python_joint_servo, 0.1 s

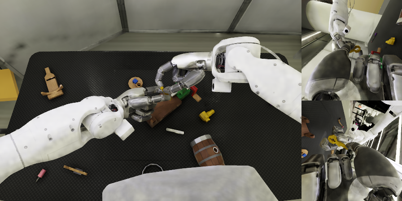R joints 91 -36 -2 78 -46 35 0, 460 22 260, -56 65 -51, -83 -43 36, 6, tips -35 -90 193, -34 -101 193, -18 -77 99, 1 -78 93, 19 -85 82. L joints 79 -50 -9 99 0 -1 -4, 455 2 216, -8 -99 7, 58 -10 -81, 25, tips -46 81 195, -45 114 197, -21 74 101, -1 77 95, 18 83 84. Camera 176 52 786, 42 0 -91, 1 -100 0
right.servo_j([1.594, -0.623, -0.036, 1.356, -0.806, 0.617, -0.006])
right.gripper.move(0.006)
right.move_thumb(-0.035, -0.090, 0.193)
right.move_index(-0.034, -0.101, 0.193)
right.move_middle(-0.018, -0.077, 0.099)
right.move_ring(0.001, -0.078, 0.093)
right.move_little(0.019, -0.085, 0.082)
left.servo_j([1.375, -0.872, -0.160, 1.728, -0.004, -0.018, -0.075])
left.gripper.move(0.025)
left.move_thumb(-0.046, 0.081, 0.195)
left.move_index(-0.045, 0.114, 0.197)
left.move_middle(-0.021, 0.074, 0.101)
left.move_ring(-0.001, 0.077, 0.095)
left.move_little(0.018, 0.083, 0.084)

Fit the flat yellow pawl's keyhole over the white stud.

right.gripper.move(0.000)
left.servo_j([1.373, -0.876, -0.161, 1.730, -0.006, -0.017, -0.072])
left.gripper.move(0.035)
left.move_thumb(-0.047, 0.078, 0.197)
left.move_index(-0.046, 0.117, 0.198)
